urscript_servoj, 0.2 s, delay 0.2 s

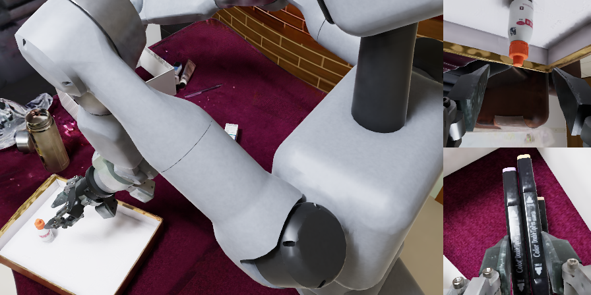R joints -142 -82 71 35 90 -35 -36, 774 -85 64, 34 20 -92, 79 -59 17, 29. L joints 108 82 -46 -120 -15 41 30, 510 293 95, 59 44 -68, -60 80 0, 53. Camera -109 495 899, 41 -53 -74, -79 -61 0
servoj([-2.4824, -1.4391, 1.2379, 0.6070, 1.5687, -0.6035, -0.6339]) # right
rq_move(171) # right
servoj([1.8875, 1.4249, -0.8020, -2.0902, -0.2676, 0.7134, 0.5266]) # left
rq_move(102) # left

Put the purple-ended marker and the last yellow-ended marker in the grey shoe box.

servoj([-2.5460, -1.4630, 1.2306, 0.5490, 1.5633, -0.5767, -0.6257]) # right
rq_move(255) # right
rq_move(101) # left
